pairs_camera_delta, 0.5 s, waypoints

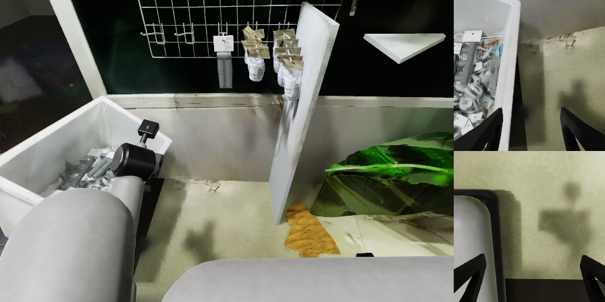R 380 414 607, 11 59 80, 99 -9 -7, 89. L -230 36 661, -5 11 99, 96 26 2, 55. Base. Camera 1012, -2 -70 -72

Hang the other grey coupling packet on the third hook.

R: position x=+0 y=+0 z=+0 rotation rx=-0.1 ry=+0.0 rz=+0.0 | L: position x=+0 y=+1 z=+0 rotation rx=-0.2 ry=+0.2 rz=+0.0 grip=+1 | base forward=+13 left=+7 turn_left=+0.0
